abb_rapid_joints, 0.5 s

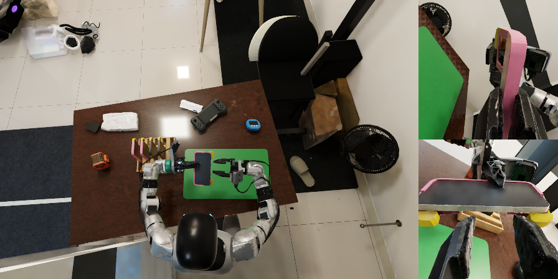R joints -45 -41 23 21 35 -32 69, 300 -47 208, 8 99 -6, 86 -4 51, 37. L joints -58 36 -8 31 -59 72 -69, 310 32 213, 3 -99 12, -52 8 85, 10. Camera 73 -29 1151, 35 1 -94, 0 -100 -1
T_ROB_R: MoveAbsJ [-44.8,-41.2,23.5,21.4,35.1,-31.8,69.0], vmax, fine, tool0;
T_ROB_R: g_MoveTo 37.3;
T_ROB_L: MoveAbsJ [-57.6,36.5,-8.5,31.5,-59.3,72.4,-69.2], vmax, fine, tool0;
T_ROB_L: g_MoveTo 10.4;

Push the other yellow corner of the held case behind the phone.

T_ROB_R: MoveAbsJ [-41.6,-42.8,23.6,16.5,34.9,-31.6,67.1], vmax, fine, tool0;
T_ROB_R: g_MoveTo 35.3;
T_ROB_L: g_MoveTo 0.0;
